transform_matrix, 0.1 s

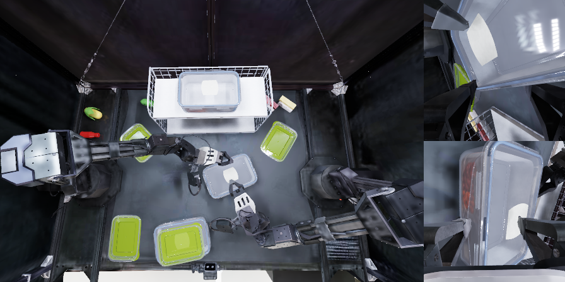R -23 -88 66, 63 34 -70, 62 32 71, 57. L 77 -55 67, -18 -78 -60, 16 58 -80, 57. Camera -3 -3 771, 22 0 -97, 0 -100 0
right matrix: -0.468 0.623 0.628 -0.023 0.884 0.324 0.337 -0.088 0.007 0.712 -0.702 0.066; gripper: 0.057
left matrix: -0.971 0.157 -0.182 0.077 0.240 0.584 -0.776 -0.055 -0.015 -0.797 -0.604 0.067; gripper: 0.057

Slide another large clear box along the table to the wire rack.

right matrix: -0.382 0.632 0.674 0.021 0.924 0.258 0.281 -0.067 0.004 0.731 -0.683 0.072; gripper: 0.056
left matrix: -0.979 0.101 -0.179 0.064 0.204 0.537 -0.818 -0.051 0.014 -0.837 -0.546 0.085; gripper: 0.055
